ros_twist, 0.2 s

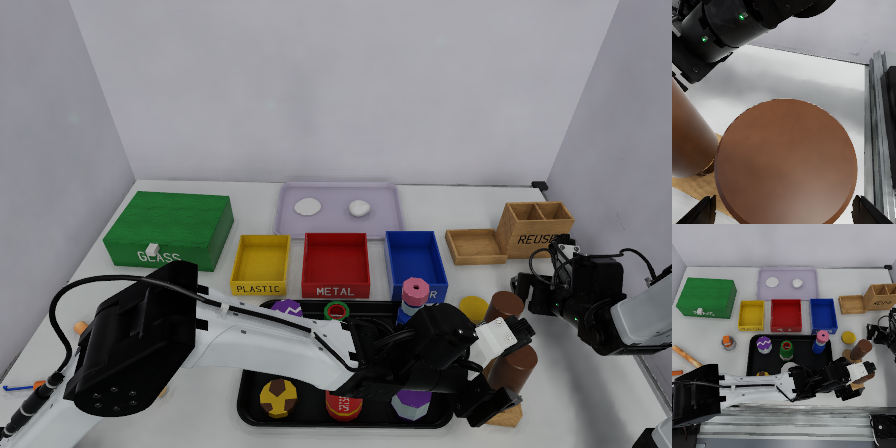R 381 -394 43, 84 -1 -55, 6 100 8, 94. L 152 -230 111, 23 -84 -50, -97 -26 0, 79. Camera -169 5 677, 75 0 -66, 1 -100 1

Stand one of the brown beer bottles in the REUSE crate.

right_twist: {linear: {x: 0.000, y: 0.000, z: 0.000}, angular: {x: 0.00, y: 0.00, z: 0.00}}
right_gripper: {position: 0.094}
left_twist: {linear: {x: 0.010, y: -0.042, z: -0.025}, angular: {x: 0.00, y: 0.00, z: 0.00}}
left_gripper: {position: 0.078}
